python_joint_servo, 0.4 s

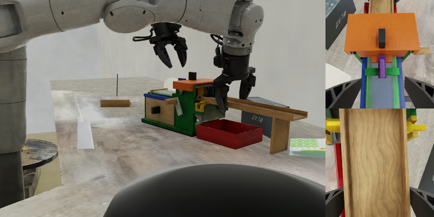R joints 12 -66 -33 -35 41 -10 75, 612 -219 114, 13 28 -95, 96 21 19, 70. L joints -33 -65 35 -71 -82 37 -50, 537 26 213, 15 -48 -86, -95 -30 0, 64. Camera 49 -1060 294, 37 91 -19, 93 -37 0
right.servo_j([0.209, -1.147, -0.570, -0.618, 0.716, -0.175, 1.304])
right.gripper.move(0.070)
left.servo_j([-0.576, -1.138, 0.620, -1.232, -1.434, 0.648, -0.881])
left.gripper.move(0.064)

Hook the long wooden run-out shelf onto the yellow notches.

right.servo_j([0.185, -1.168, -0.574, -0.588, 0.706, -0.208, 1.299])
right.gripper.move(0.090)
left.gripper.move(0.065)
